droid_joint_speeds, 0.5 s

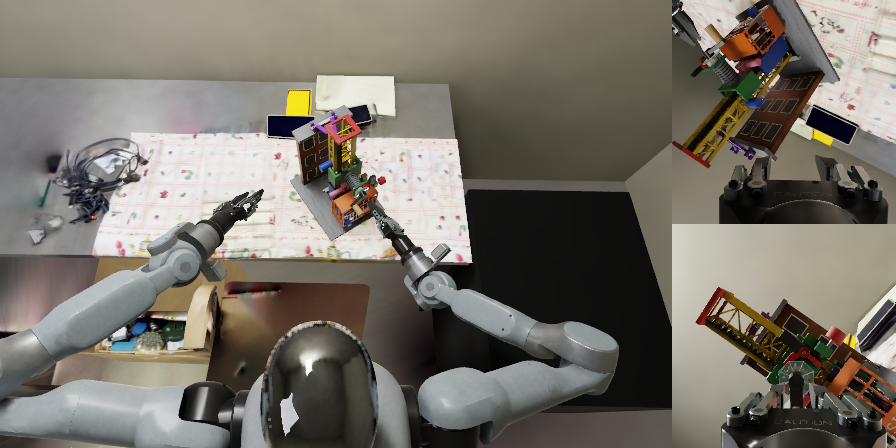R joints -18 24 -51 108 122 30 -19, 547 -129 176, 85 53 3, 31 -46 -83, 28. L joints -99 -21 135 -130 39 5 17, 520 177 304, 80 -40 -45, 14 85 -51, 50. Camera -1 -19 1221, 43 -1 -90, -2 -100 0

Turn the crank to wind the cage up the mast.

[0.04, 0.09, 0.01, -0.06, -0.04, -0.01, 0.06, 0.71, 0.00, 0.00, 0.00, 0.00, 0.00, 0.00, 0.00, 0.51]
